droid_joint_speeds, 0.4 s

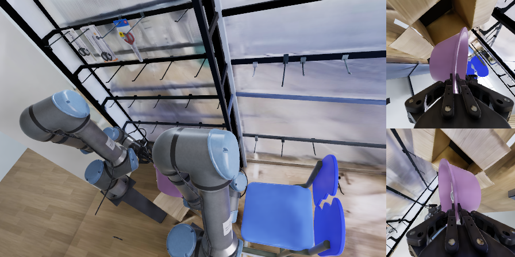R joints -71 -115 -157 20 144 77, 258 -110 676, -11 82 -56, -79 -41 -45, 9. L joints -34 -90 -155 -81 61 12, 231 166 661, 0 -88 -48, 86 -25 45, 11. Camera 46 -583 1619, 38 53 -76, 56 -78 -28

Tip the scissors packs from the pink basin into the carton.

[0.14, -0.14, -0.02, 0.34, -0.04, 0.21, 1.00, 0.17, 0.04, 0.00, -0.07, 0.13, 0.08, 1.00]
